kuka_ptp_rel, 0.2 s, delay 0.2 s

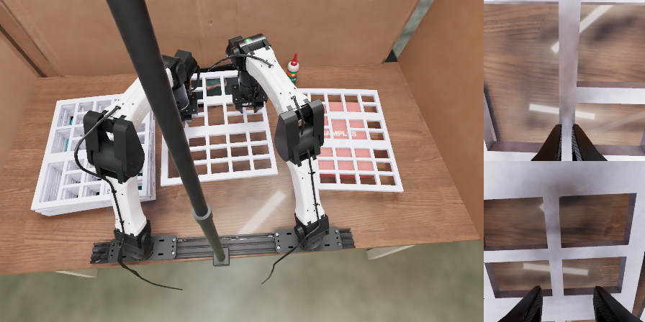R joints 22 124 125 -91 0 21, 389 -90 182, 5 -1 -100, 3 -100 1, 38. L joints -21 114 105 -77 -3 -24, 374 114 158, 8 0 -100, 6 -100 1, 8. Camera -162 -45 873, 47 -2 -88, -5 -100 -1

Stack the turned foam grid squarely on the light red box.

R: GRIP(38.6)
L: PTP_REL {A1 -0.18, A2 -0.18, A3 -0.18, A4 0.08, A5 0.00, A6 -0.07}
L: GRIP(0.0)
